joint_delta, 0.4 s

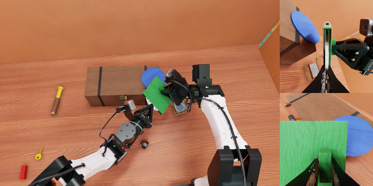R joints -4 96 75 -39 -42 -41, 404 -165 193, 41 64 -65, 77 -62 -13, 16. L joints -50 101 42 52 -10 -57, 339 -97 186, 77 -62 -12, -27 -50 82, 4. Camera 62 -36 909, 43 -3 -90, -9 -100 -1

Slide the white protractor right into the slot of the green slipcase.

R502500500499495501484 L503506505499500502496
